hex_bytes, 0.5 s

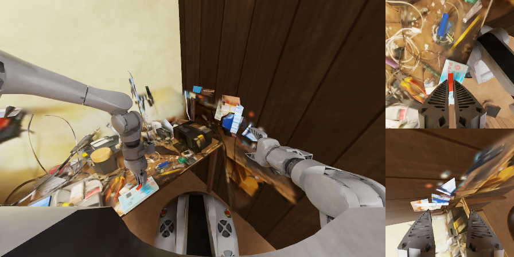R 276 316 423, 0 35 94, -1 94 -35, 119. L -255 511 330, -5 99 -9, 87 1 -49, 14. Base. Camera 573, 0 50 87, 100 0 0

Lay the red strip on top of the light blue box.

8008008008008008000327C97E189980F7FE807EC2800800800
